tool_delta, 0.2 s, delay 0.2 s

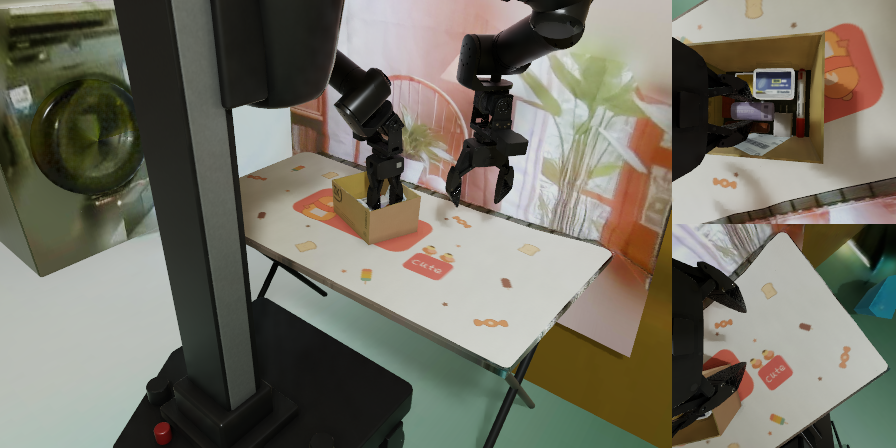R 323 546 1030, 0 100 0, -98 0 -19, 92. L 130 635 1173, 5 100 3, 88 -6 46, 36. Camera 672, 0 50 87, 100 0 0

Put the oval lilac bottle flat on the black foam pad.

R500500500500500500499 L497498502500500500515
